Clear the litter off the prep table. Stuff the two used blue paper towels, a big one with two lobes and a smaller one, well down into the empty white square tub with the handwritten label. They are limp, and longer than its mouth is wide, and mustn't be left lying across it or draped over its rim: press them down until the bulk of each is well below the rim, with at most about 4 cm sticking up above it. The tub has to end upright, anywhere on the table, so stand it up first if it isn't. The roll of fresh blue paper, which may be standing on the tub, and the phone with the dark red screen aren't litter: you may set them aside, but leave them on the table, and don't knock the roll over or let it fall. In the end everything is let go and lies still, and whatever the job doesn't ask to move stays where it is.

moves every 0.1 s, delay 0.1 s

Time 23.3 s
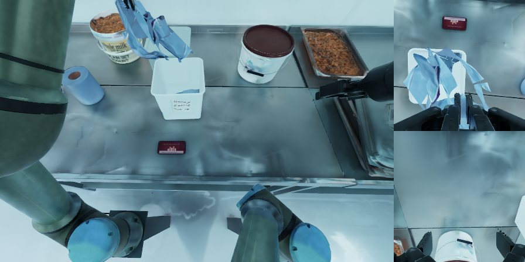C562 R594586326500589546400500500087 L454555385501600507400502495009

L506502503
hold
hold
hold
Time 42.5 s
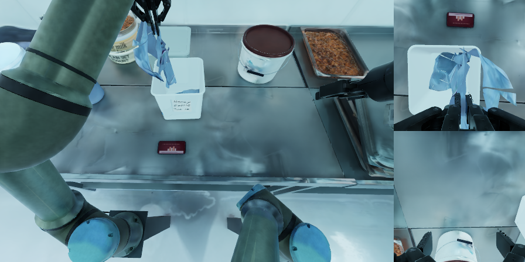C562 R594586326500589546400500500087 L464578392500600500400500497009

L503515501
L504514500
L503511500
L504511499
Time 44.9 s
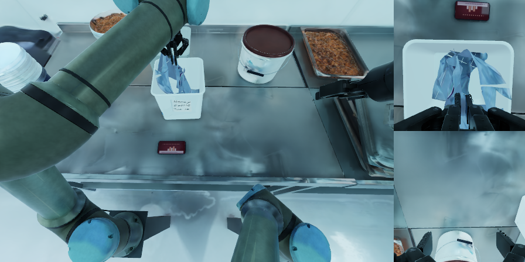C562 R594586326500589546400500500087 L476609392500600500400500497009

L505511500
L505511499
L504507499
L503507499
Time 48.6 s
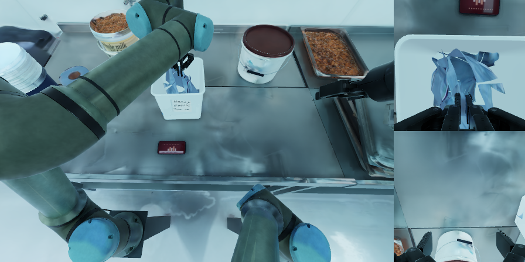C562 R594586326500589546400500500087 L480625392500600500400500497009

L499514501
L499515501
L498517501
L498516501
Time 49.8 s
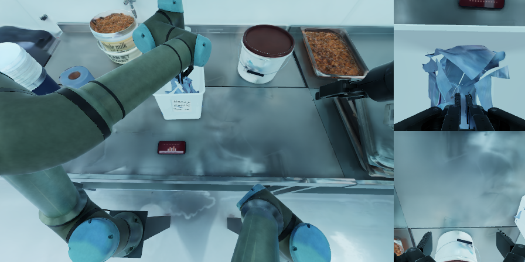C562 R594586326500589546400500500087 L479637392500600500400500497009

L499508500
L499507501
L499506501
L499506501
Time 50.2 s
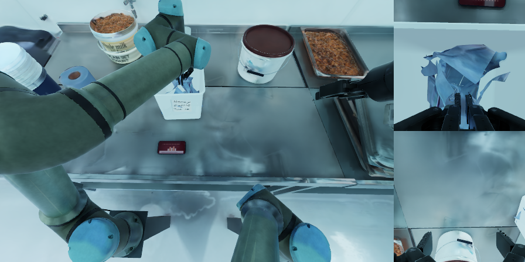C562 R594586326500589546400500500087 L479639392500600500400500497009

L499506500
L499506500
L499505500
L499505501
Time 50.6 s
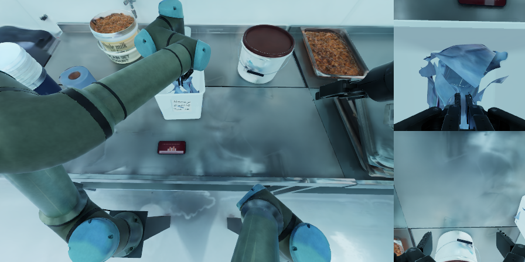C562 R594586326500589546400500500087 L479640392500600500400500497009

L499505501
L499505501
L499505500
L499505500
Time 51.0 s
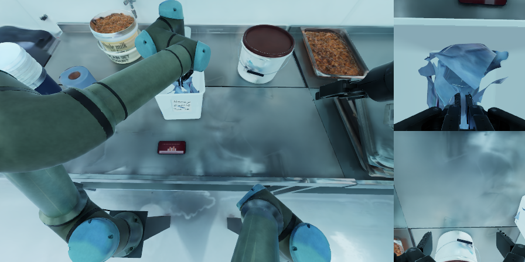C562 R594586326500589546400500500087 L479641393500600500400500497009

L499505500
L499505500
L499505500
L499505500
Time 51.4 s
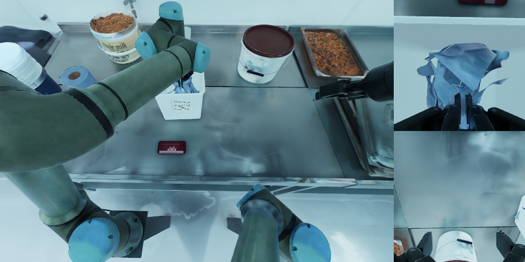C562 R594586326500589546400500500087 L479642393500600500400500497009

L499504500
L499504500
L499503500
L499503500
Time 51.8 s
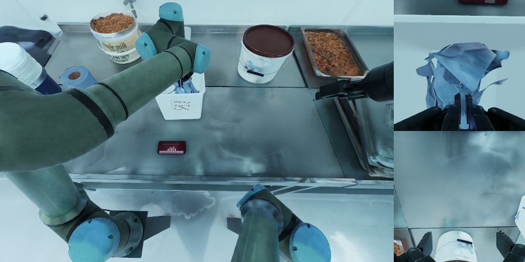C562 R594586326500589546400500500087 L479642393500600500400500497009

hold
hold
hold
L500500500500501500540
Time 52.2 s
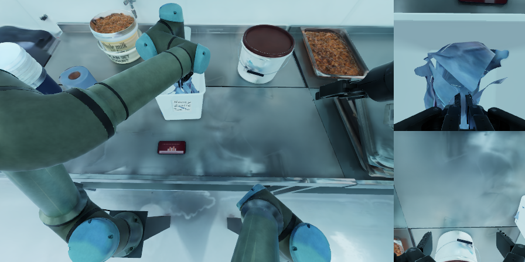C562 R594586326500589546400500500087 L479643393500600500400500497009

L500500500500501500540
L500500500500500500540
L500500500501500500540
L500500500501500500540
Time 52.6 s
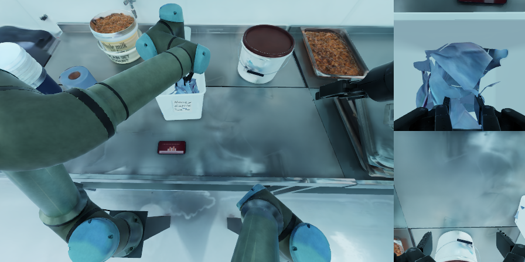C562 R594586326500589546400500500087 L479643393500600500400500497041

L500499501501500500540
L501497501500500499527
L501498500500500500515
hold
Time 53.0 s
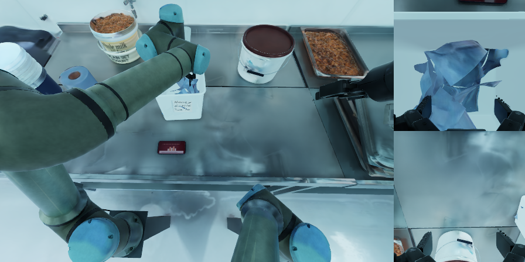C562 R594586326500589546400500500087 L479643393500600500400500497087

hold
hold
hold
hold
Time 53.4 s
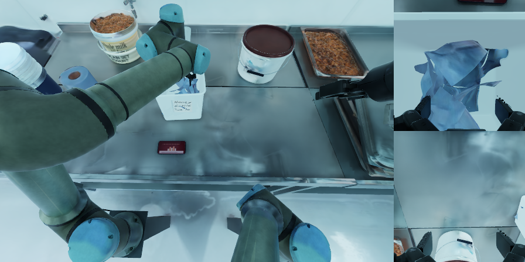C562 R594586326500589546400500500087 L479643393500600500400500497088

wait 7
L499489498502500499500
L496462492508501497500
L491429482515503496500
L485407472520504495500
L481405466521504494500
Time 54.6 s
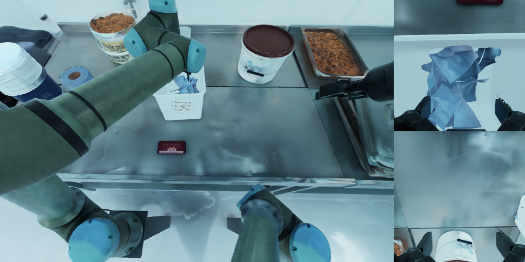C562 R594586326500589546400500500087 L477627388503599512400503499087

L480419467518503494500
L485446475513502496500
L493476488506500499500
L499495497
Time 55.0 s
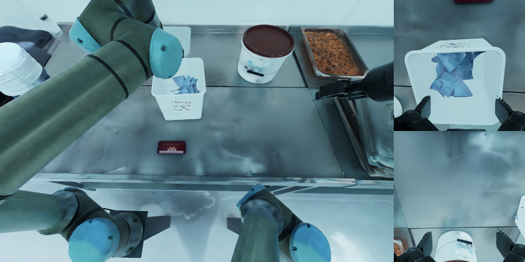C562 R594586326500589546400500500087 L470600378510594532401509504087

hold
hold
hold
hold
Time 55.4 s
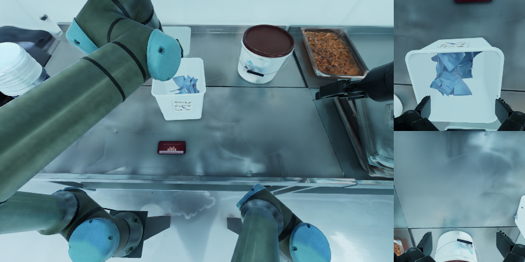C562 R594586326500589546400500500087 L470600378510594533400509503087

hold
hold
hold
hold
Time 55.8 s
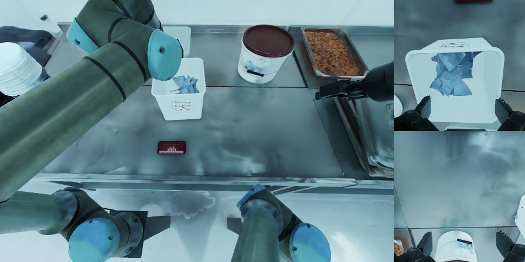C562 R594586326500589546400500500087 L470600378510594533400509503087

hold
hold
hold
hold
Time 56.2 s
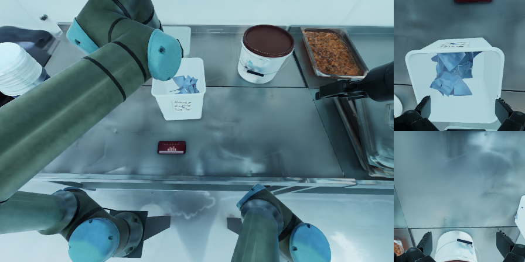C562 R594586326500589546400500500087 L470600378510594533400509503087

hold
hold
hold
hold
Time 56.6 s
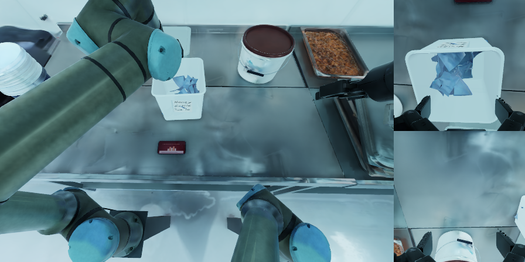C562 R594586326500589546400500500087 L470600378510594533400509503087

done
